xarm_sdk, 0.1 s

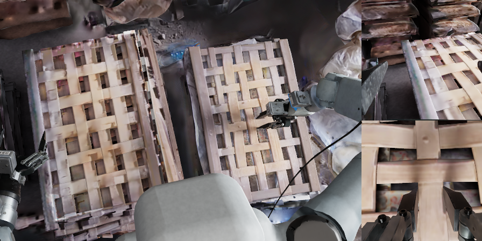R 420 -326 198, 10 57 -82, 99 -5 9, 30. L 417 333 540, 94 -25 -24, -26 -97 0, 101. Camera -21 34 1588, 34 -7 -94, -21 -98 0
right.set_servo_cartesian([420.0, -326.2, 198.5, 173.7, -34.8, 91.0])
right.set_gripper_position(251)
left.set_servo_cartesian([417.4, 333.1, 539.7, 179.5, -76.0, -14.6])
left.set_gripper_position(850)

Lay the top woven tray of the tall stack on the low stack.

right.set_servo_cartesian([419.9, -325.6, 195.4, 173.7, -34.9, 91.0])
right.set_gripper_position(0)
